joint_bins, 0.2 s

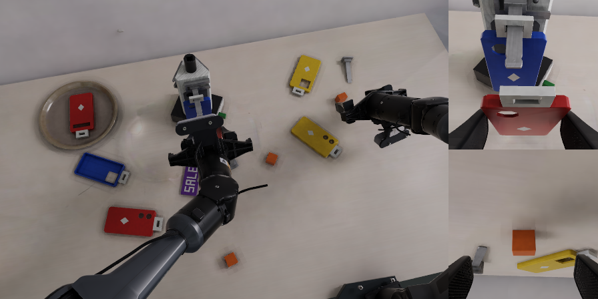R joints -28 116 -62 73 20 83, 458 -397 53, 63 12 -77, -19 98 0, 80. L joints -53 120 -78 70 37 -105, 410 -16 132, 79 -5 -61, -4 -100 4, 59. Camera 116 11 764, 37 -8 -92, -21 -98 0

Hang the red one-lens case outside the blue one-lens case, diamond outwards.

128 128 128 128 128 128 207 130 130 125 128 127 131 46
